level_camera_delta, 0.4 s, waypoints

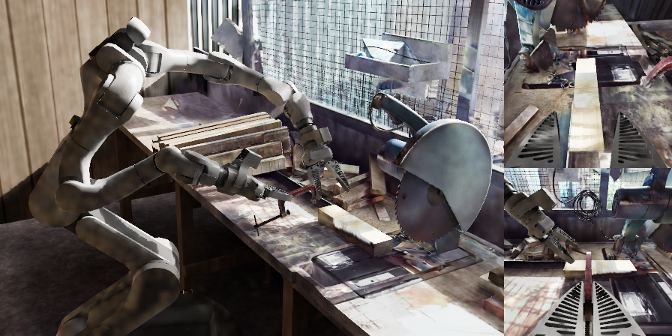R 104 680 1614, 80 43 42, 47 0 -88, 14. L 268 731 1768, 34 73 -60, -89 4 -46, 103. Camera 842, 0 34 94, 100 0 0

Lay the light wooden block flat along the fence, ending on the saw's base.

R525502517499500504486 L475487548497499501501
